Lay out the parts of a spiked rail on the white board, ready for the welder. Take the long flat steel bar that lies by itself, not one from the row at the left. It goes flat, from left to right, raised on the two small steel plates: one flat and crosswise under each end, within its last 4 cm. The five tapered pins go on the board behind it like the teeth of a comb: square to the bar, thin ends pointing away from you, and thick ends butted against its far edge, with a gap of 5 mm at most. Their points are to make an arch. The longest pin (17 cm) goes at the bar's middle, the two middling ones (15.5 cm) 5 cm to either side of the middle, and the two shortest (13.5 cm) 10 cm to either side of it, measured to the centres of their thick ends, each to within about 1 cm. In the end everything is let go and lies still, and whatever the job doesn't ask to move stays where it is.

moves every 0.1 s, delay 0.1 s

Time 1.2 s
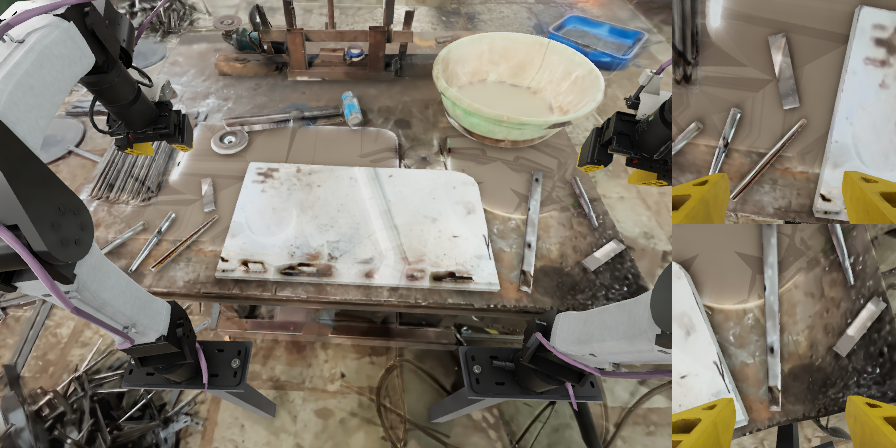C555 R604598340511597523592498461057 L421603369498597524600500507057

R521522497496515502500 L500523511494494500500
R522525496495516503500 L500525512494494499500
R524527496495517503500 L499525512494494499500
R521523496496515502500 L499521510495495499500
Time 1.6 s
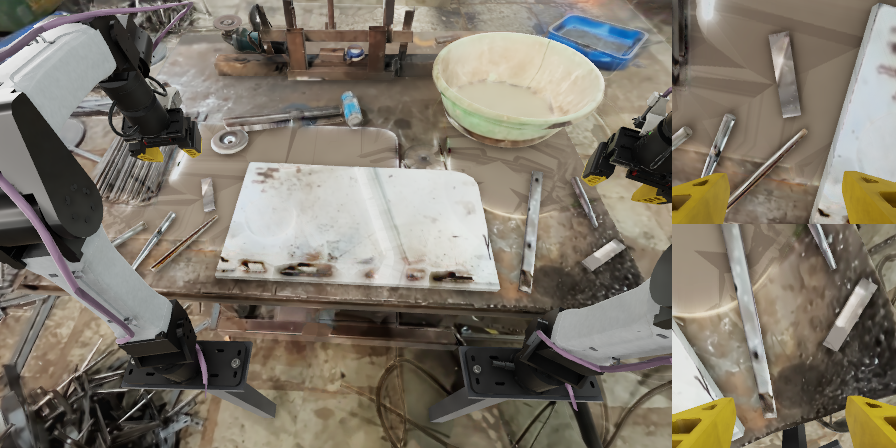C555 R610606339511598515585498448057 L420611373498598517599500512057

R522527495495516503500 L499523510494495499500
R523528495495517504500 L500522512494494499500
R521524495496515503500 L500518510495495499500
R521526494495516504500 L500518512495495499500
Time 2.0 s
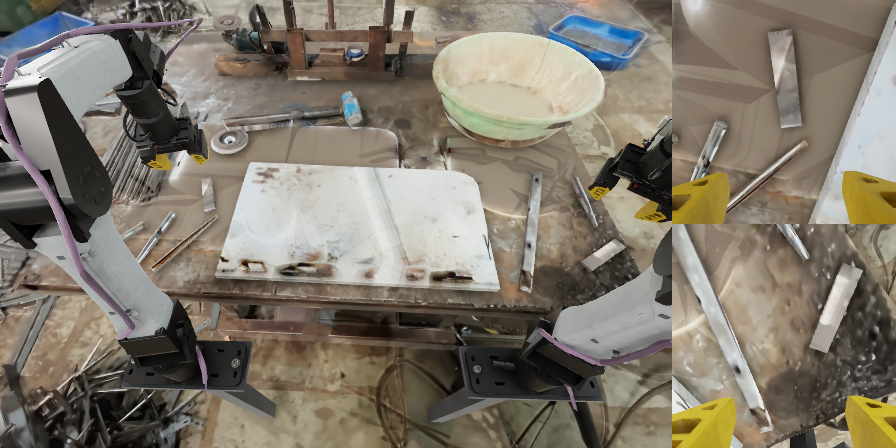C555 R617615337508599507576498435057 L420620376499599510599500516057

R520524495496515504500 L500516511496495499500
R520524495496515504500 L500514512496496500500
R517523495496514504500 L500515510495496499500
R513519495497512504500 L500513508496496499500
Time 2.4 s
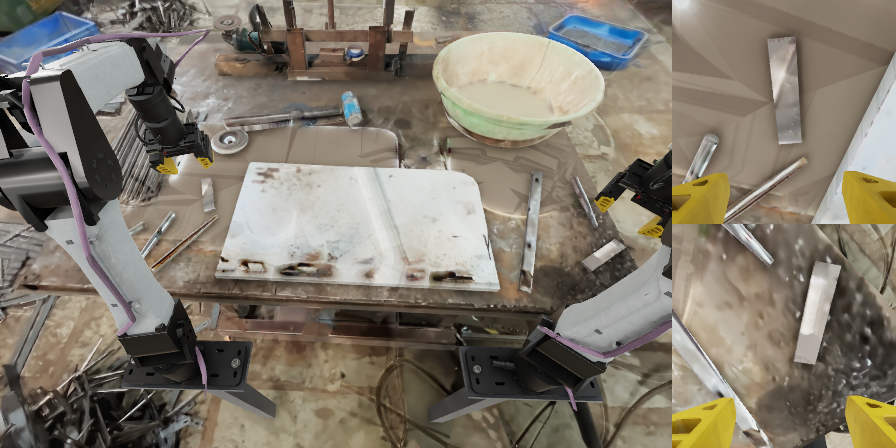C555 R623623336505600501566498425057 L419626379499600506598500519057

R511515496497510503500 L500511507496496499500
R509513496498508503500 L501509505496497499500
R506511497498507503500 L501507505497497499500
R504507497499506502500 L501505503497498499500
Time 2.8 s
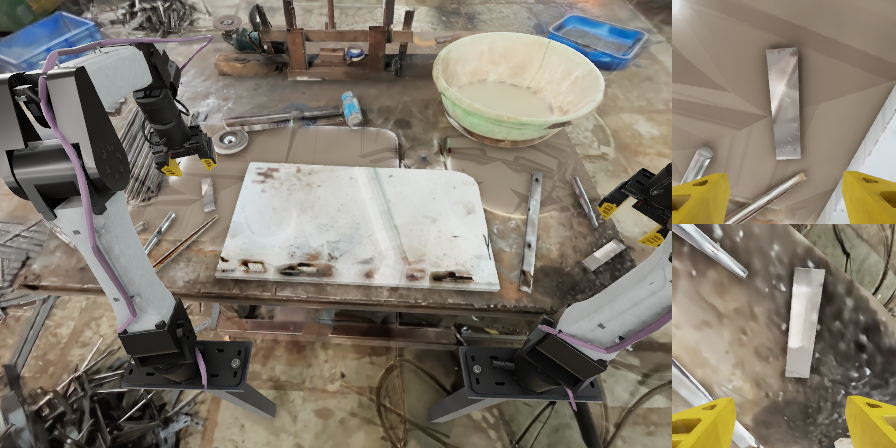C555 R627628335502600498559497419057 L419630382500600503598500522057

R504507497498505502500 L501504502497498499500
R504507497498505503500 L501505503497498499500
R504509496498506503500 L501506502497497499500
R505508496498505503500 L501506501496497499500
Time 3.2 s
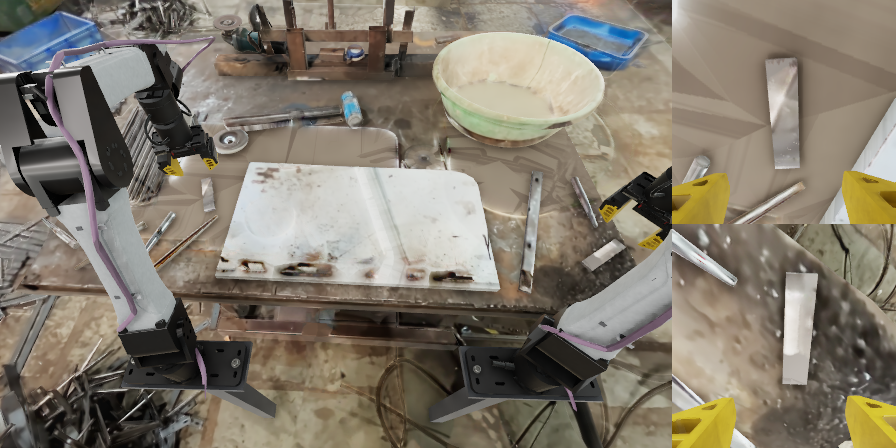C555 R628630334501600497556497417057 L419632383500600502597500523057

R503504498499504502500 L501504500497498499500
R501502499499503502500 L502502500
L502501498
L502501498
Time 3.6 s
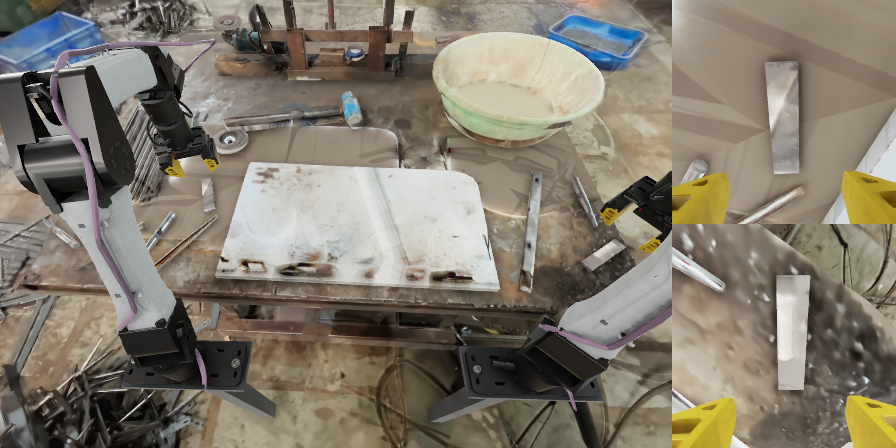C555 R629632334500600496554497416057 L419633384500600501597500524057

L502501498
L502501498
L501500498
R501498500 L501500498
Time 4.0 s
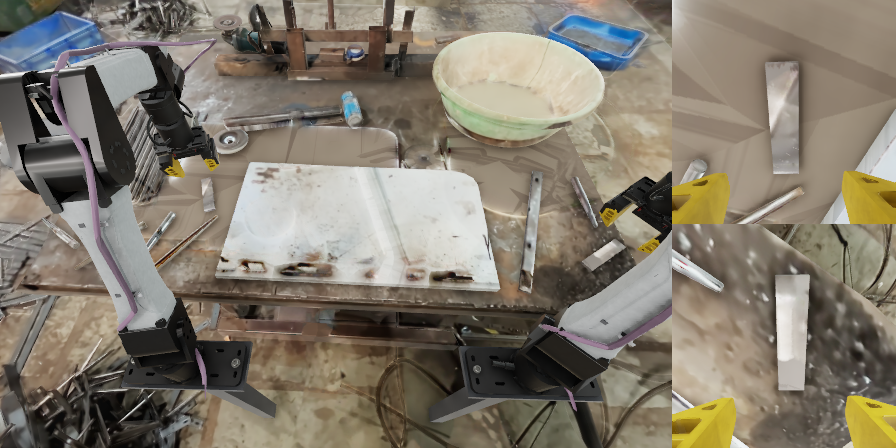C555 R629632334499600496553497415057 L418633384500600501597500524057

R502498500 L501500498
hold
hold
hold
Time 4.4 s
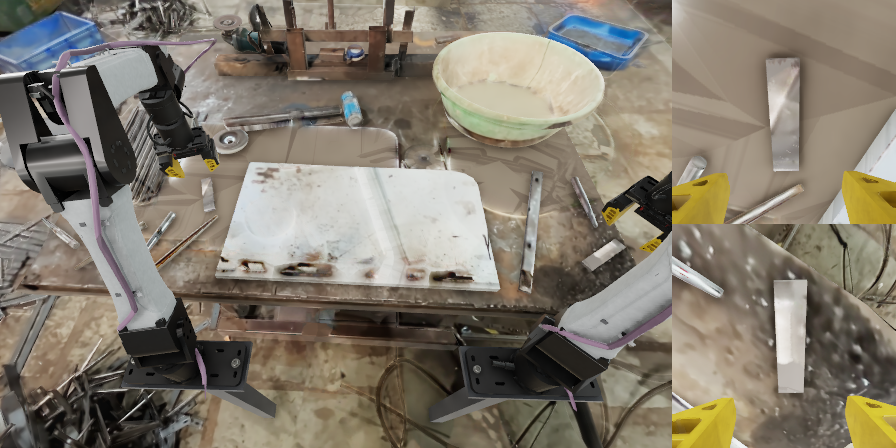C555 R630632334500600496552497415057 L419633383500600500597500525057

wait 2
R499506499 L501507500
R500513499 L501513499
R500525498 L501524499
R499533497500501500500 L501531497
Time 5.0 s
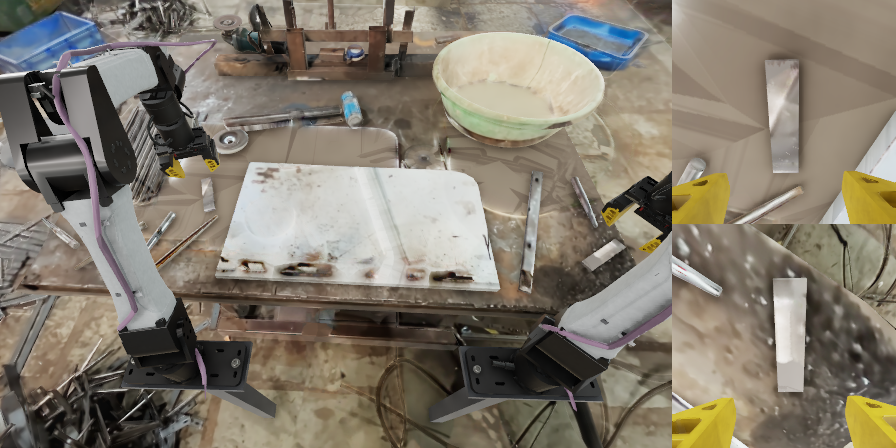C555 R630633334499600496552497415057 L419634383500600500597500525057

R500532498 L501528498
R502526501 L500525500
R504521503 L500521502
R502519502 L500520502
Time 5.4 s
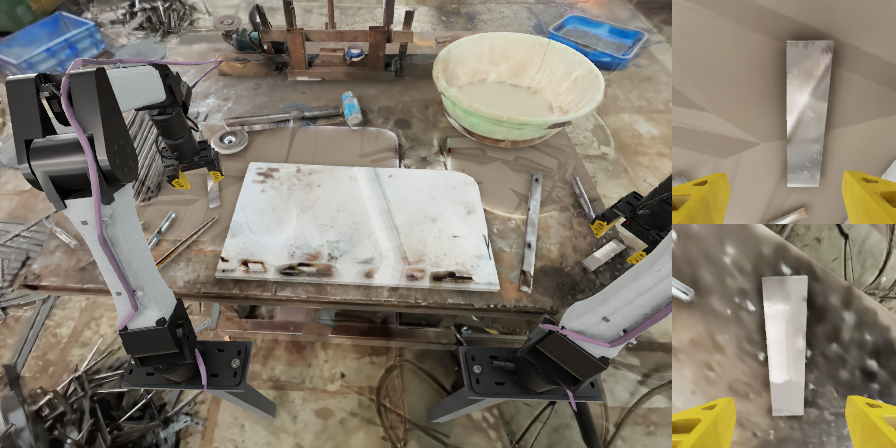C555 R630641333498600495552496414057 L419642382500600498597500525057

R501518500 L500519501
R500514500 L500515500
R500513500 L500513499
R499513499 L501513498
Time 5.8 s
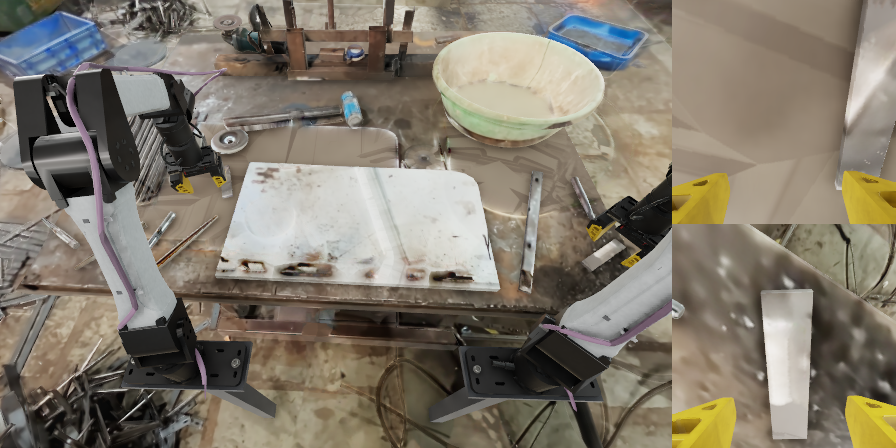C555 R630645333499600495552497414057 L419646383500600499597500525057

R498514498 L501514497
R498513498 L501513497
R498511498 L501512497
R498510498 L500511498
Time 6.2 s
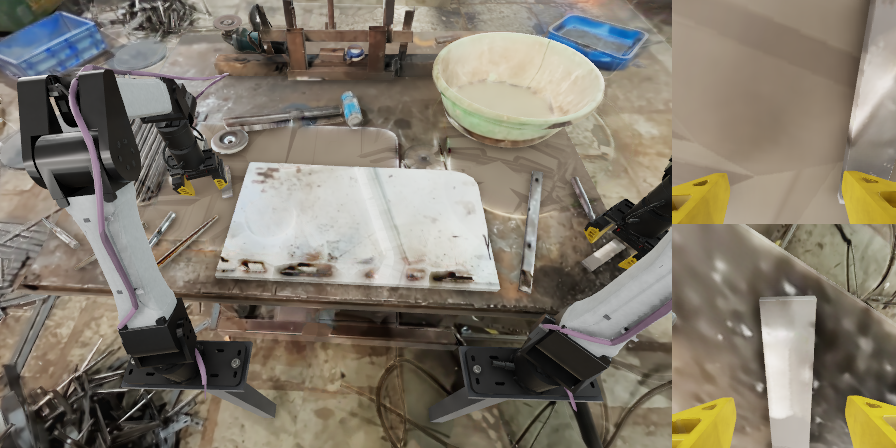C555 R630647333499600496552497414057 L419648383500600500597500525057

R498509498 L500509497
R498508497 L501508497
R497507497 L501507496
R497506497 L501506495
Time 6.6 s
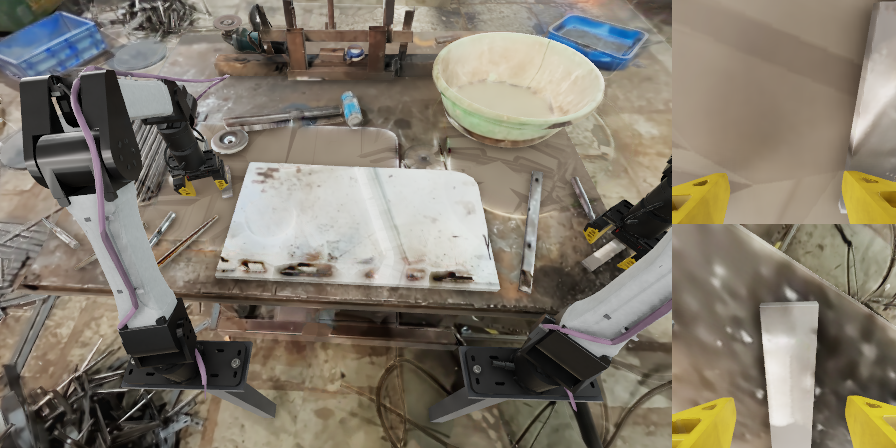C555 R631648334499600496552497414057 L419649384500600500597500525057

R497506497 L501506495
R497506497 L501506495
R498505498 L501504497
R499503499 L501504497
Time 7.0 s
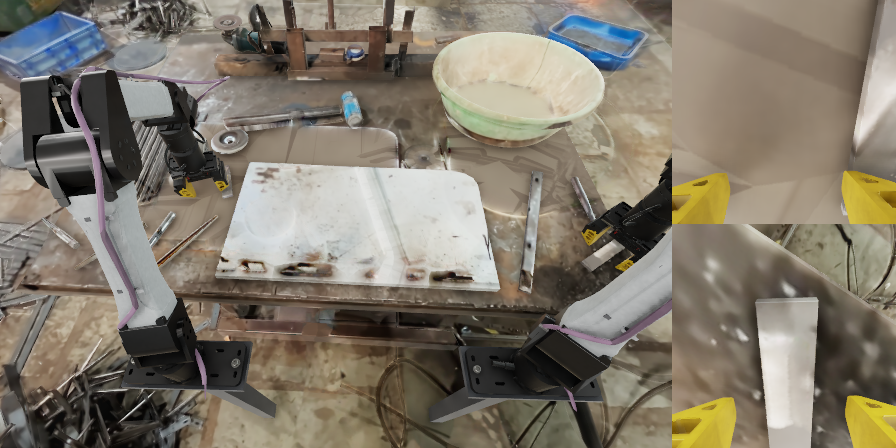C555 R630649333499600496551497414057 L419649383500600500597500525057

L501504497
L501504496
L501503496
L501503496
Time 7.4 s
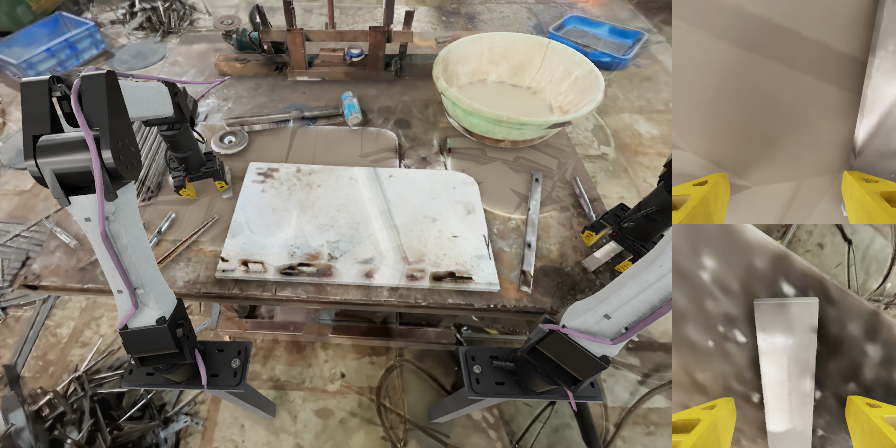C555 R630649333499600496551497414057 L419650383500600500597500525057

R500500500500500501460 L501503496
R500500500500500501460 L501503496
R500500500500500501463 L501503496
R500500500500500500477 L501503496
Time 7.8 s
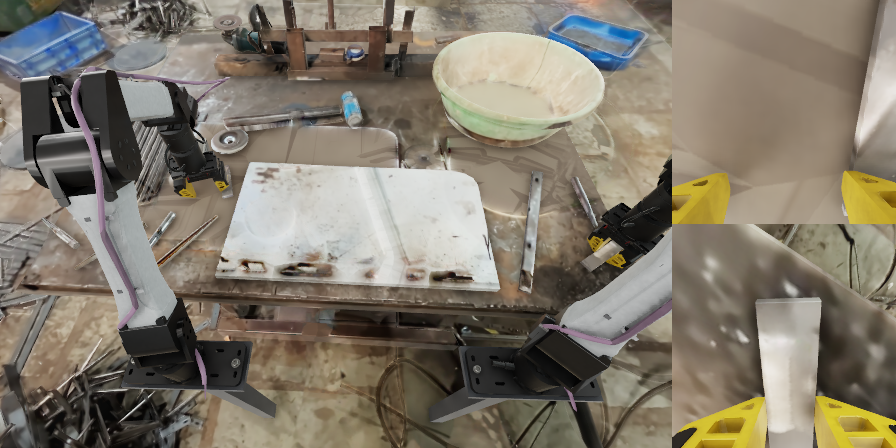C555 R630649333499600497551498414024 L419650383500600500597500525057

R501500500499500500477 L501503496
R501500500499500500477 L501503496
L501503496
L501503496
L501503496
L501503496
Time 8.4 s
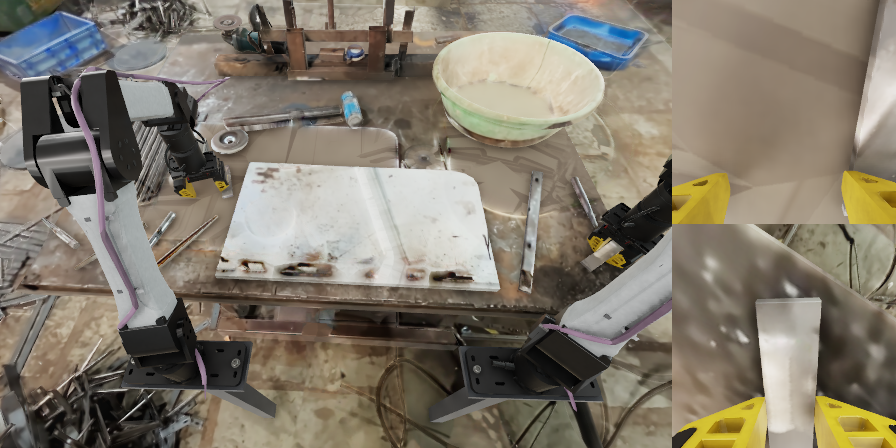C555 R630649333498600496551498414024 L419650383500600500597500525057

L501503496
L501503496
L501503496
L501503496
R503486503504500496490 L501498498501500500500
R506472506508500492490 L501493499502500500500
R507458507510500489490 L501489500503500500500
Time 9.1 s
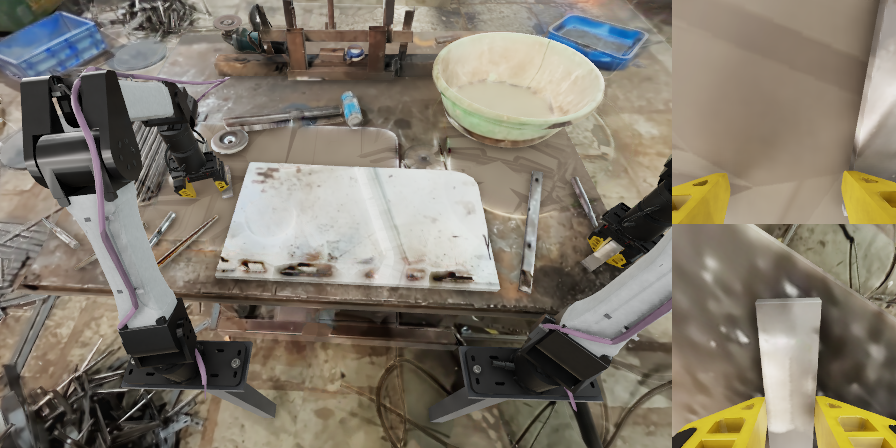C555 R630649333498600496551498414024 L419650383500600500597500525057

R508445508512499487490 L500484501505500500500
R505452506510499489490 L500483502505500500500
R491459504506495494490 L500480503506500501500
R476465501503492497490 L500476506507500501500
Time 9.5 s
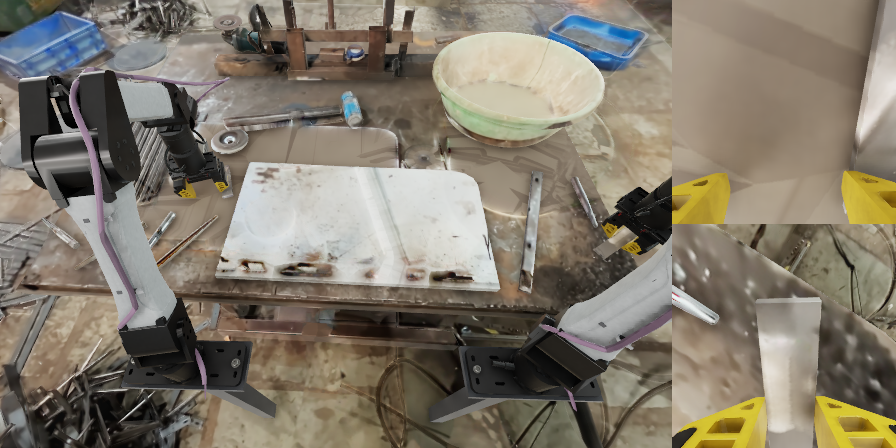C555 R631638335507600505551501414024 L419649383500600501597500525057

R472467500501491499490 L500475506507500501500
R463471501502487498490 L499474506508500501500
R458480500501485499490 L499474506508500501500
R455487498501484500490 L499474505508500501500
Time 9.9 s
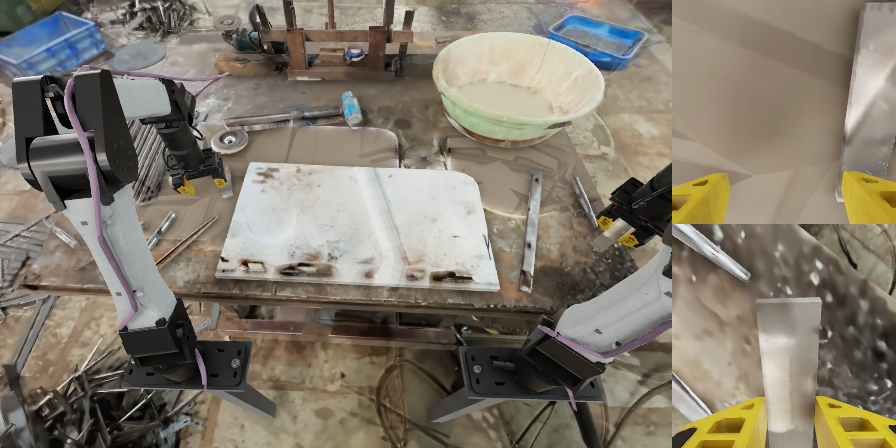C555 R624632335507600506558501418024 L419646384499600504597500525057

R451493495499484501490 L499474505508500501500
R451495494499484501490 L499473504507500501500
R460495496500487500490 L499476504507500501500
R461495496500487500490 L499476504506500501494
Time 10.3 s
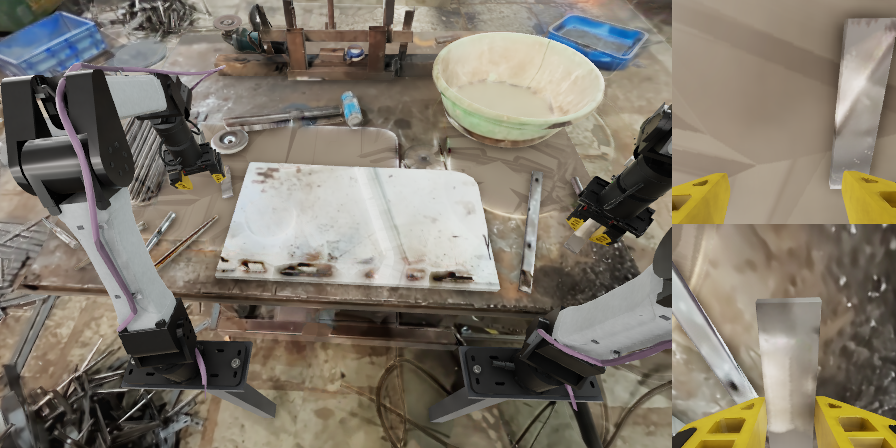C555 R609631335504600504571500429024 L419643384499600508597499525057

R459495496501487500490 L500475504505500501494
R467495496501490500490 L500477503504500500500
R466495495501491500490 L500475505505500501500
R465496495501491500490 L500472507505500501500
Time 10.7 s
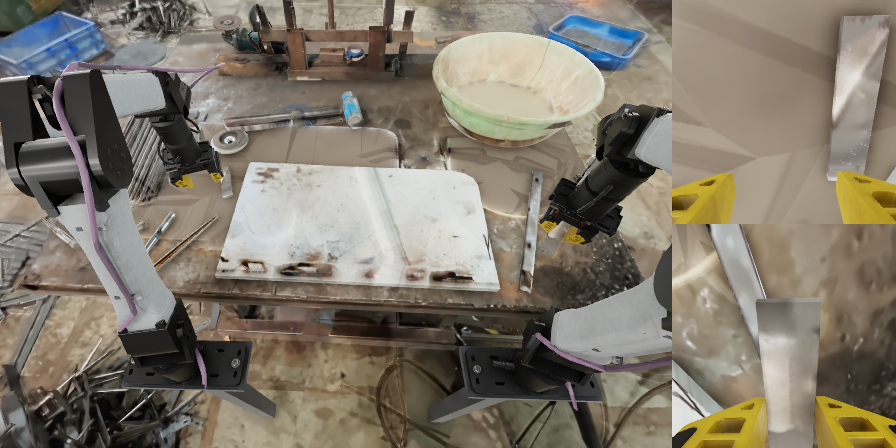C555 R598631335503600503580500440024 L419641384499600507597499525051

R458498495500488500490 L502471508506500501500
R457497495500487500490 L503470509505500501500
R460497494500489500490 L503473508505500501500
R461497493500489500490 L503474508504500501500
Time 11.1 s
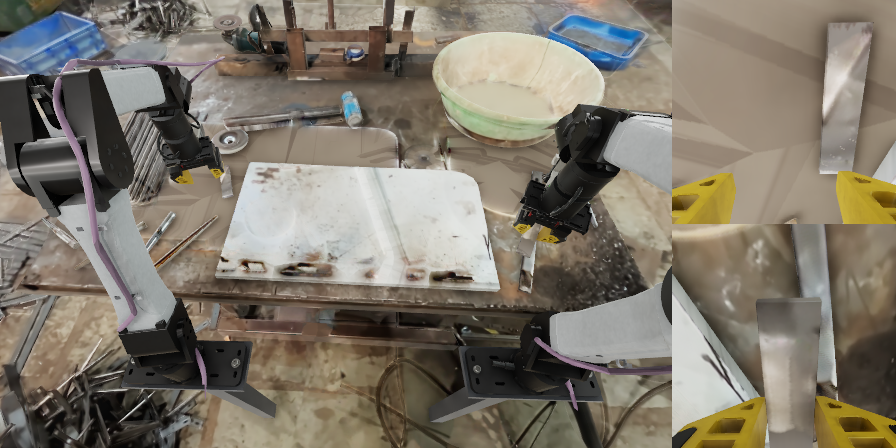C555 R585632336502600502587500451024 L420638385499600508597499524051

R461498493500489499490 L504477507504500501500
R462498493500490499490 L505479507503500501500
R463498493500490499490 L506482508
R464499493499490499490 L506484508
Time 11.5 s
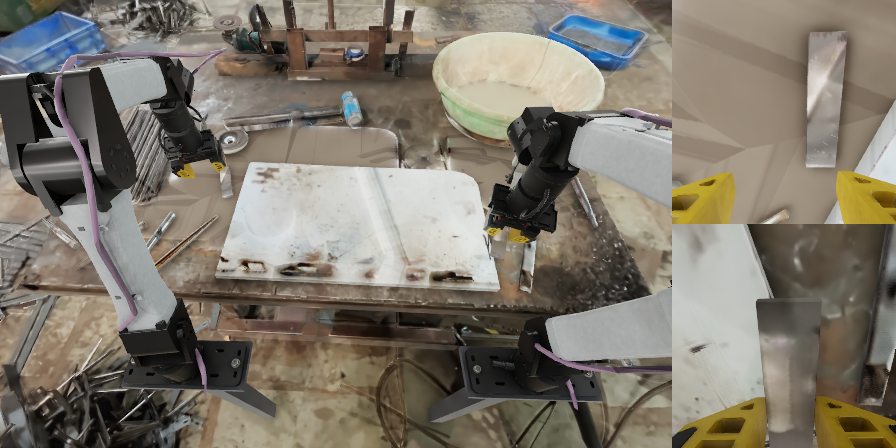C555 R571632335501600501594499465024 L422635386499600509597499524051

R463499494499490499490 L505487508
R462500495499489499490 L505490508500500501500
R463497498500490500490 L505492508
R466495501501491500490 L504494508
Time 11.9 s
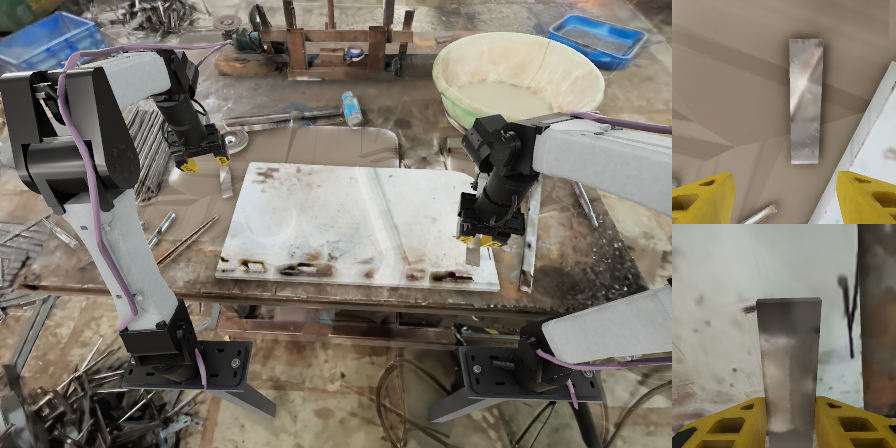C555 R559634333502600497598498478024 L425633388499600509597498523051

R471493502502492500490 L503495505
R481493502502495501490 L500494504
R485493501502496501490 L500494505
R486493502502496501490 L501494506
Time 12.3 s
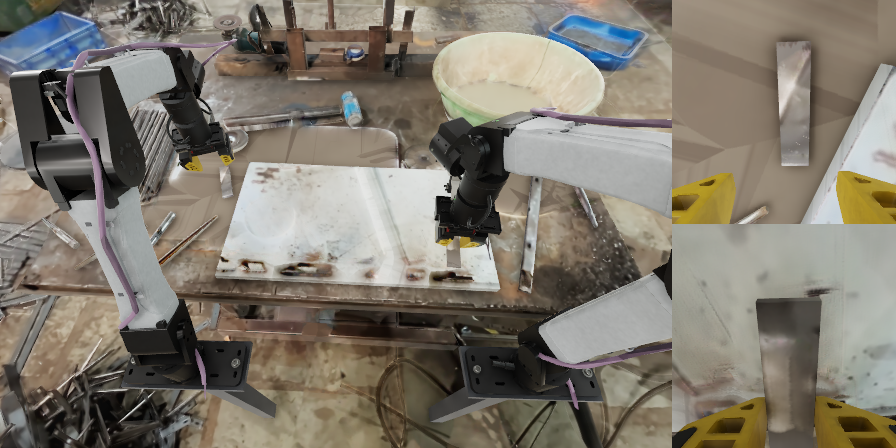C555 R551635333502600496599497486024 L427633389500600508597499523051

R483494501502495501490 L501494507
R484494501502495501490 L501494507501500502500
R486493501502496501490 L500494506
R488493502502497501490 L499494506
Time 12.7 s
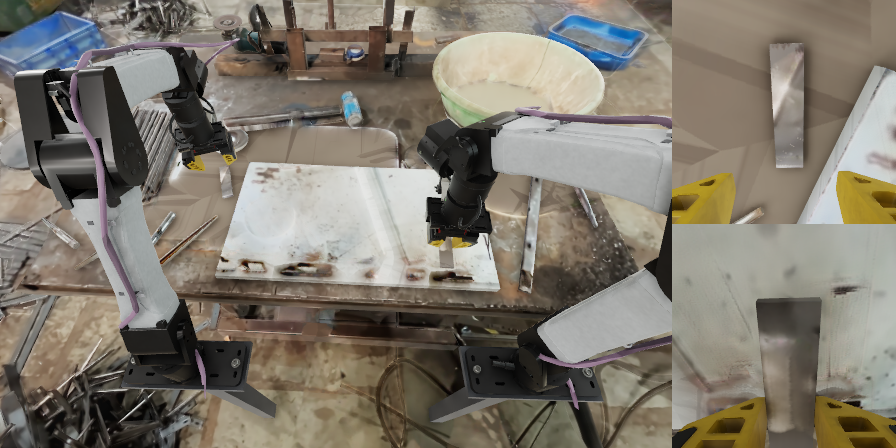C555 R547635333503600495599496490024 L428634390500600508597499523051

R489493502503497501490 L500494506
R489494501502497501490 L501495507500500502500
R489495500502497501490 L502495507
R491494501502498502490 L501495506
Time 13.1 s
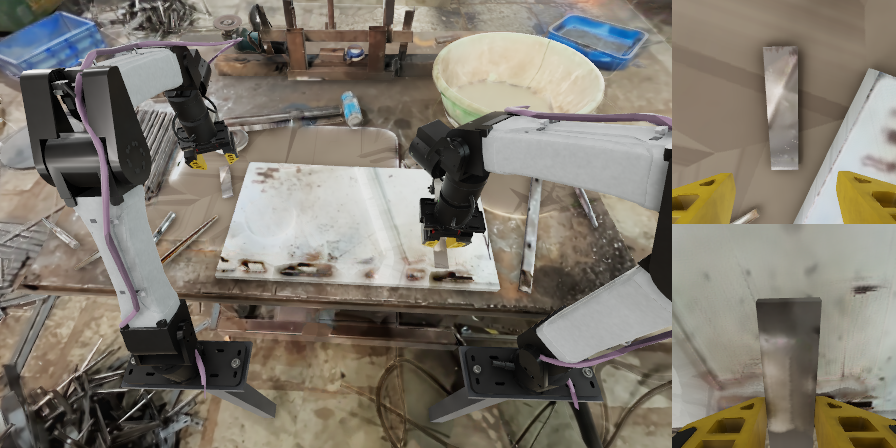C555 R544636333504600495600496493024 L429634391499600507597499523051

R494493502503498502490 L499494503
R495493502503499502490 L497494503
R495492502503499502490 L496493504
R495493502503499502490 L496493504
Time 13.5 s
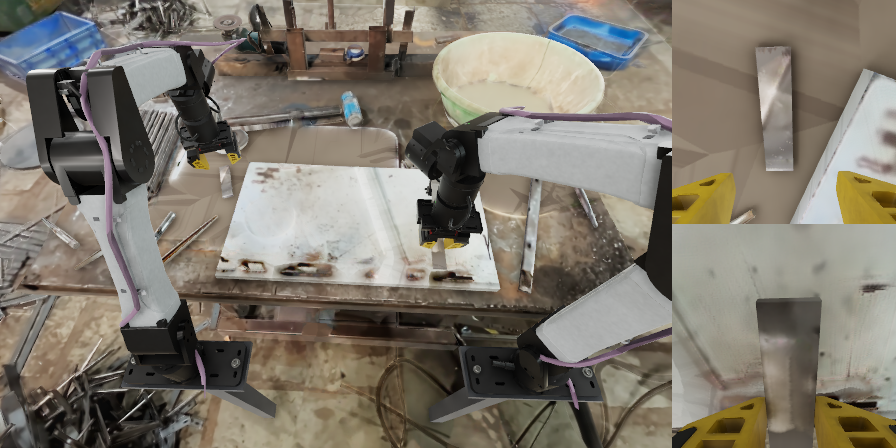C555 R543636332504600494600496493024 L430634391499600507597499522051

R495493502503499502490 L496493504
R495493502503499502490 L497495503
R496493502503499502490 L498497502
R498494502503499502490 L498499500
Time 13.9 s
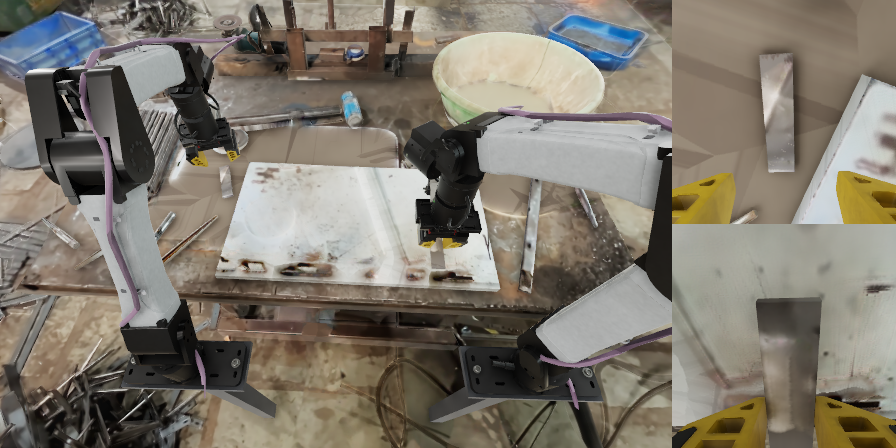C555 R543636333503600495600496494024 L429633392498600508597500522051

R499495501
R499498501
hold
hold
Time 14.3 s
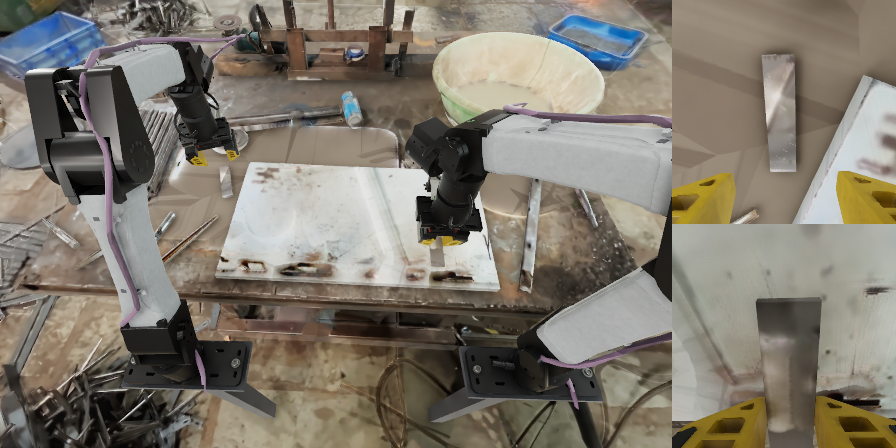C555 R542634333502600497600498494024 L429633392498600508597501523051

hold
R499506502 L499507502
R497510505 L498515503
R496515506 L497525503
R496519506 L498533502
R498516504 L498528501
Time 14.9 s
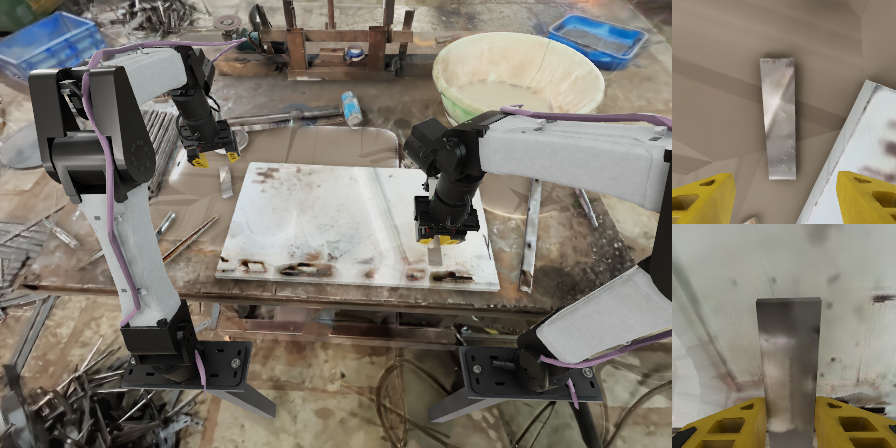C555 R541635334502600498600498494024 L429636392498600507597501523051

R499516502 L498524502
R501516499 L498520503
R502517497497500498490 L498520502
R503517495496500498490 L498520500
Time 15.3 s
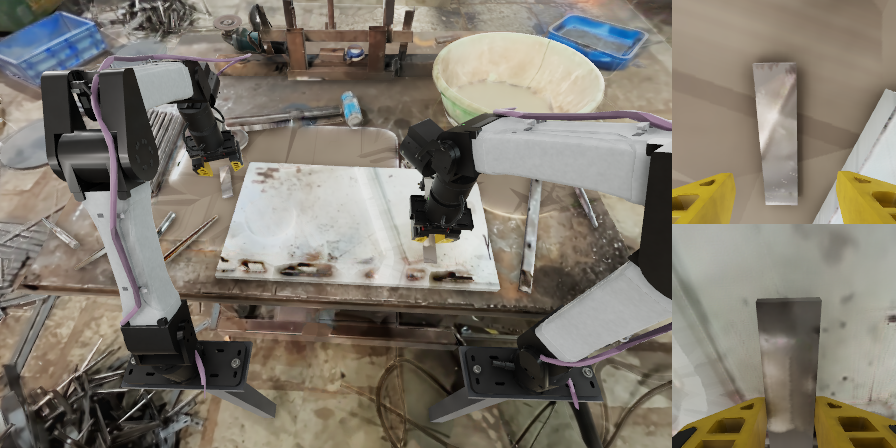C555 R540637336501600500600499494024 L429642393498600507597501523051

R503515495496500498490 L498516500
R504515495497500498490 L498514499
R504517495497500498490 L498514499
R504518494497500498490 L498516498
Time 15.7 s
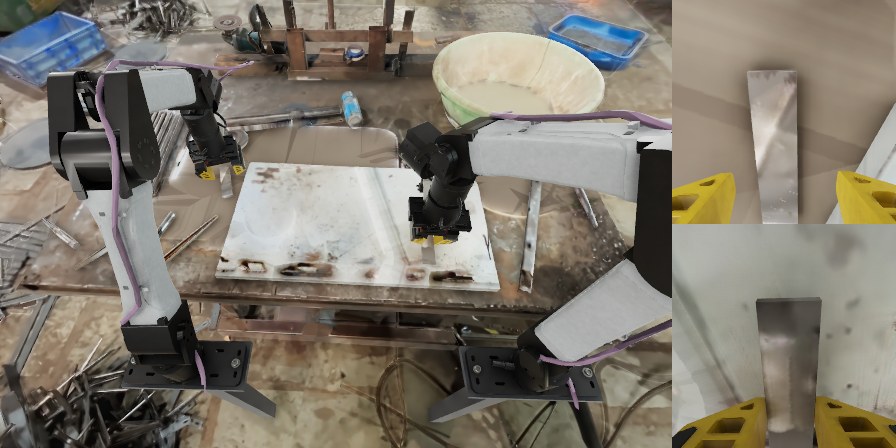C555 R540639337500600499600500494024 L429645393498600508597501523051

R504517495497500498490 L498514498
R504515495497500498490 L498513498
R504515495497500498490 L498512498
R504514495497500498490 L498510497
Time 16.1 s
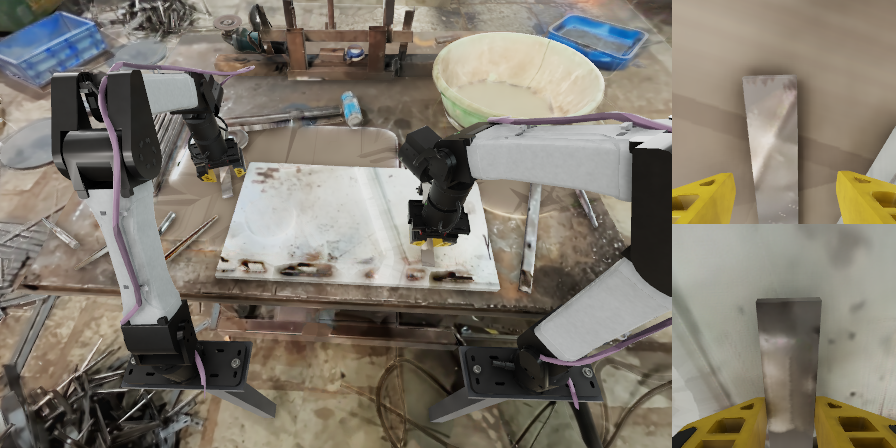C555 R540641337500600500600500494024 L429647393498600508597500523051

R504513494496500497490 L498510496
R504512494496500497490 L498508496
R504511494497500498490 L498508496
R504509494497500498490 L498507496
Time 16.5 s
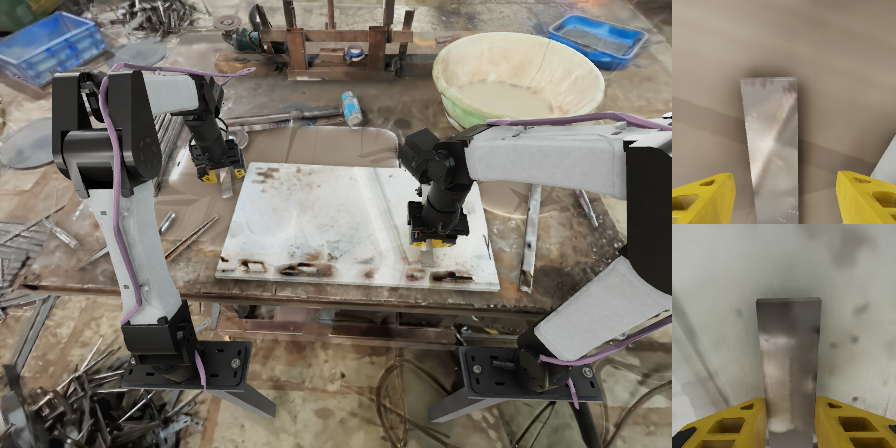C555 R540642337501600499600499494024 L429648393498600508597500523051

R504509494497500498490 L498507496
R504508495497500498490 L498506497
R503506496 L498504499
R502503498 L499502500
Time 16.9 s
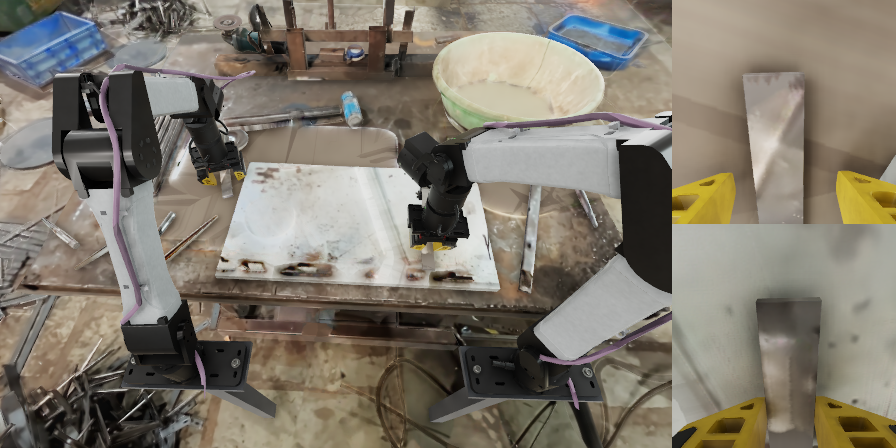C555 R541643336502600497600498494024 L428650393498600507597501523051

hold
hold
hold
R501500500500500500523 L501500499500500499460
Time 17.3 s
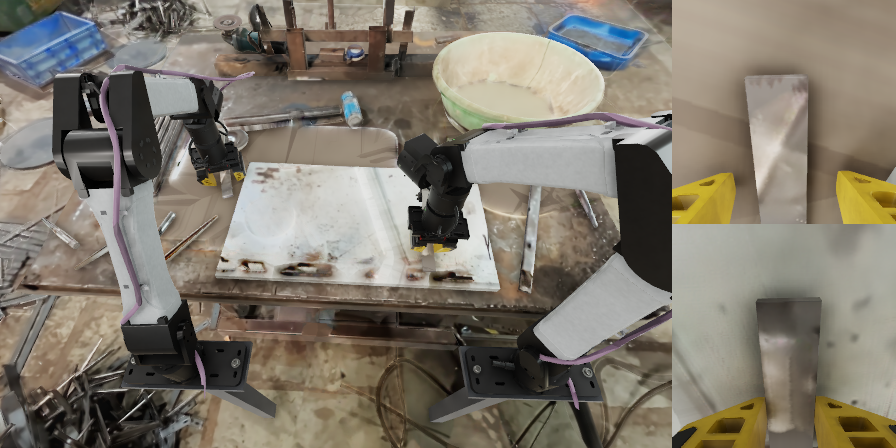C555 R541644335502600496600498494024 L428650393498600507597501522051

R501500500500500500523 L501500499500499499460
R501500500500500500520 L501499500500499499469
L501499500500499499478
L501499500500499499478
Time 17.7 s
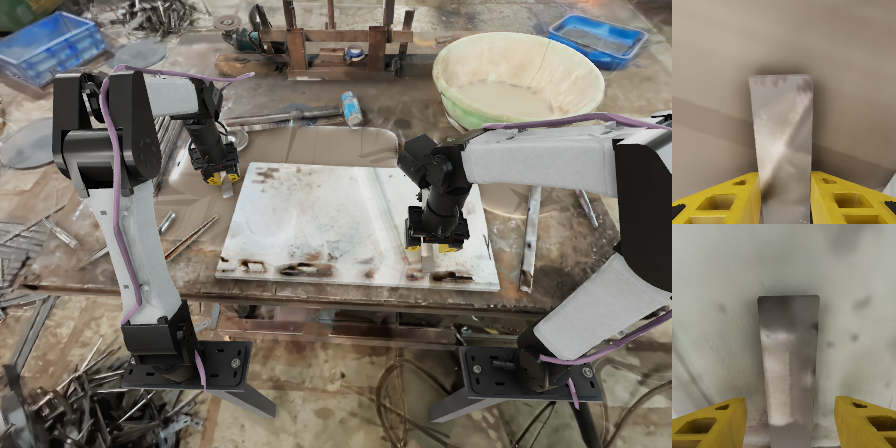C555 R541644335502600496600498494045 L428650392497600507597501522024

L501499500500500499478
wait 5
R498488503505500502500 L501490503503500500490
R496477506509500505500 L501480505506500500490
R495463509514500508500 L501471507508500500490
R495454510517500510500 L501462508511500500490
R506458510512507506523 L500455508512500501490
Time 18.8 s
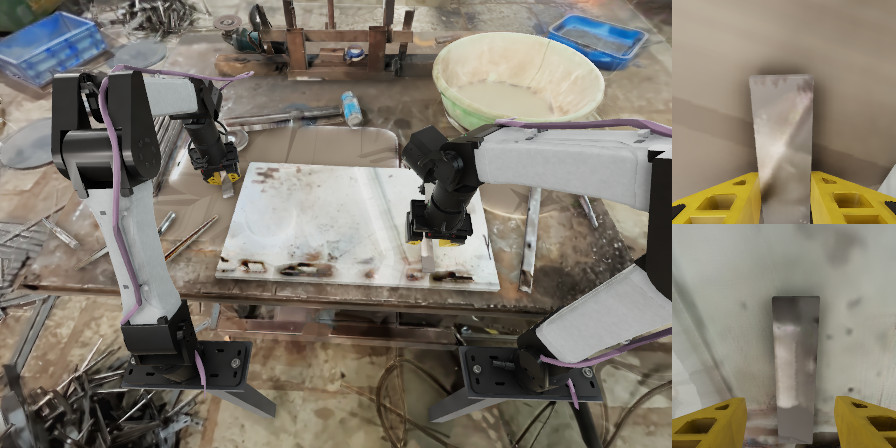C555 R540637337497600505600503495045 L428649393499600508597500523024

R516465509505514502523 L499452508512500501490
R526477510500521500512 L501456503509500502490
R532483513499526499500 L503461499506501502490
R535489512498527499500 L507464493504502502490
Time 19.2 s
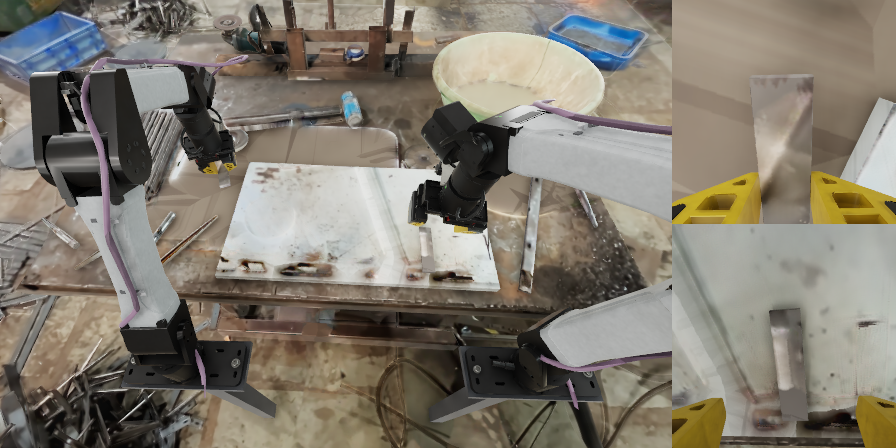C555 R544629339494599512598508483068 L428640393499599514597498522024

R535491512499528499500 L510464490504503501490
R534492514500528499500 L514467488505503501490
R533494514499528499500 L516471486505504501490
R533495515499529499500 L516480483503504501490
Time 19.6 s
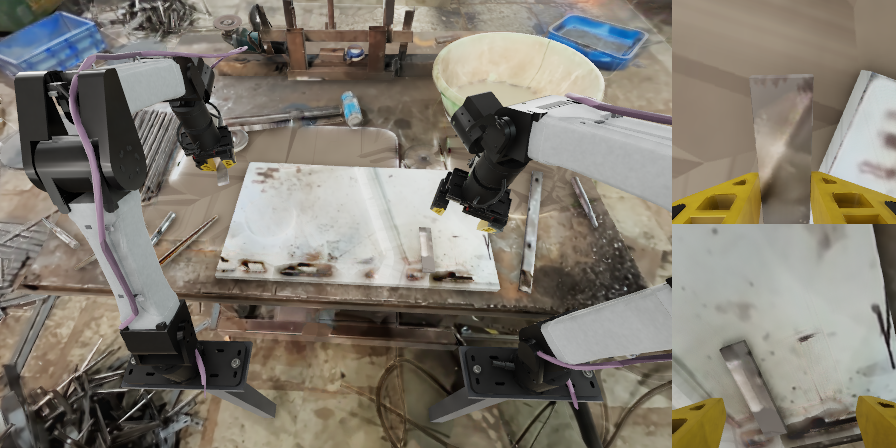C555 R555628342498599510590506457068 L431635389499599514598498520024

R534496516499529499500 L515485483502504501490
R534497515499529499500 L514487484503503502490
R534497514499529500500 L514487484503503501490
R534496515499529500500 L514486485504503501490
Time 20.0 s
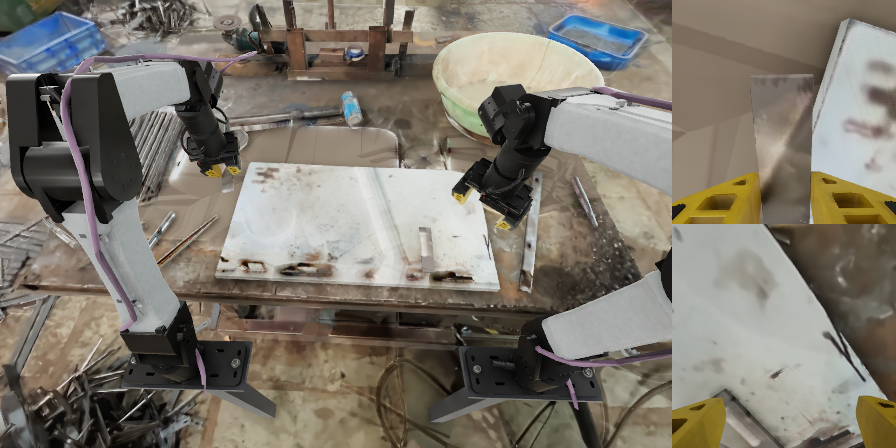C555 R566628346501600508574505433068 L436634383500599512599498516024

R534496515499529500500 L513485487505503501490
R534497515499529500500 L513486487505503501490
R534497514499528499500 L514487487505503501490
R535498513498529499500 L515488488505503501490
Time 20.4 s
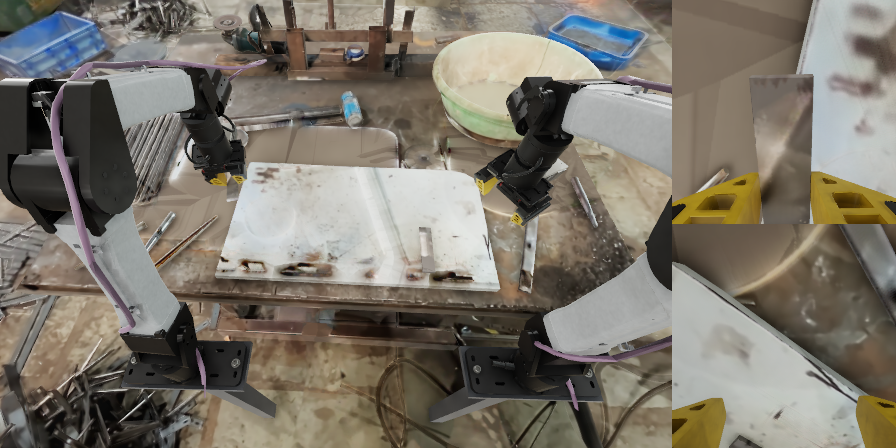C555 R577629351502600507553505415068 L440634376500600510599499512024

R535497513498529500500 L515489487505503501490
R536497513498529500500 L516489486505503501490
R535498512498529500500 L516489485505503501490
R534498512498529500500 L516489484505503501490
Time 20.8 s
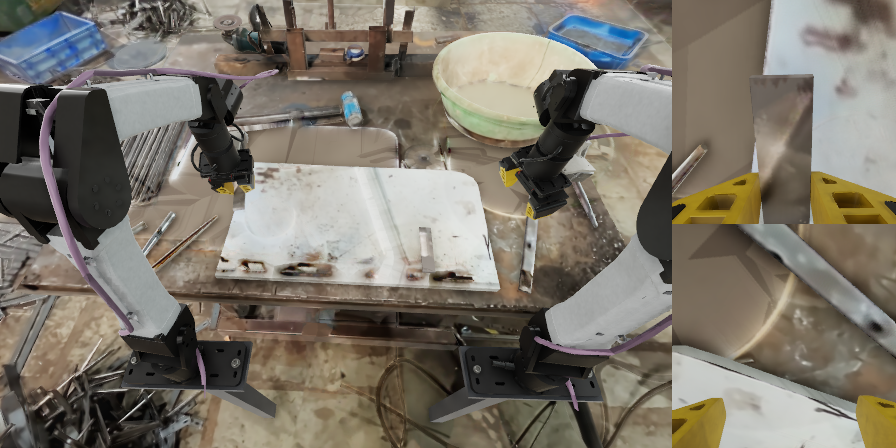C555 R588629355502600504527504404068 L445635370501600508600499507024

R534499511498529500500 L517490484505503501490
R535499511498529501500 L517491483505503501490
R535499510498529501500 L516491483504503501490
R535499510498530501500 L515491484504502501490
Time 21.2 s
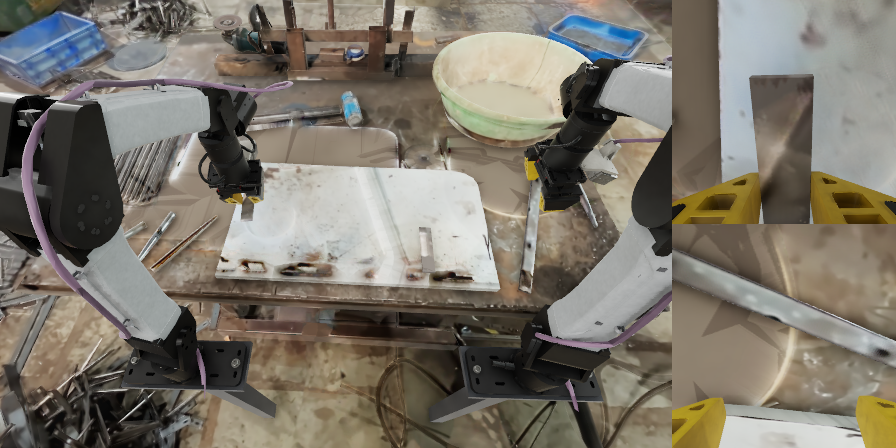C555 R599630359502600503499503400068 L451635363501600507600499502024

R533499509498530501500 L514491485504502501490
R533499509498530502500 L514492484504502501490
R533500509498530502500 L513493483504502501490
R533500509498530503500 L513493484504502501490
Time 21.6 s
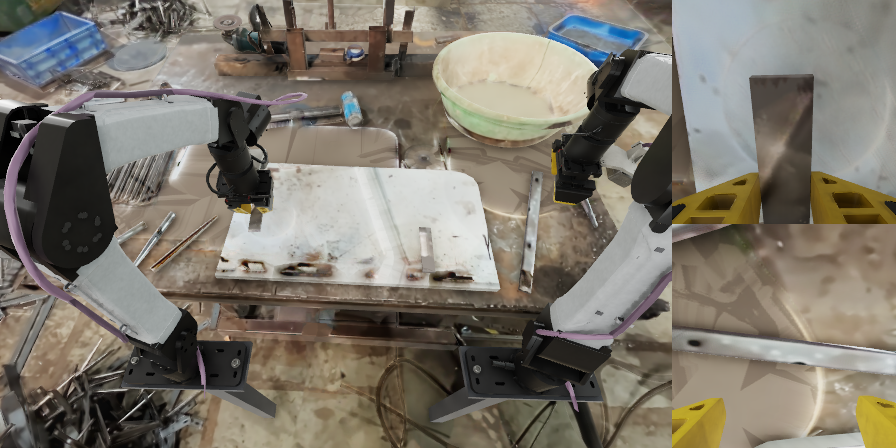C555 R610630363501600502471502404068 L457636356502600506600499497024

R531501508498530503500 L512493485504502501490
R530501508498529504500 L512493486504502501490
R529501507498529504500 L511493486504502501490
R519501503498522503500 L507492492504500501490
